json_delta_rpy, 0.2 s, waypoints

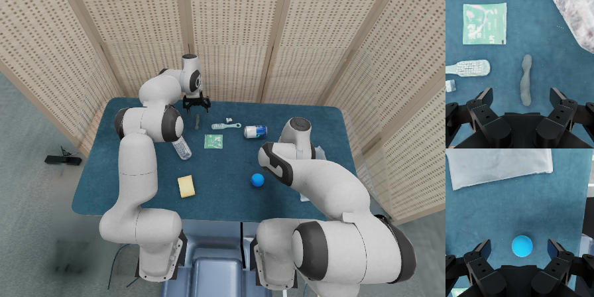R 326 -245 176, 0 0 -100, -100 -1 0, 85. L 673 161 80, -20 -8 -98, -7 100 -6, 85. Camera -158 -3 1159, 49 1 -87, 6 -100 2

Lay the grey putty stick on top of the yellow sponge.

{"right": {"position": {"x": -3.5, "y": 1.3, "z": -2.2}, "rotation": {"roll": 0.1, "pitch": -0.2, "yaw": 0.1}, "grip": 0.99}, "left": {"position": {"x": 3.8, "y": 5.4, "z": -2.0}, "rotation": {"roll": 3.6, "pitch": 0.1, "yaw": -1.5}}}
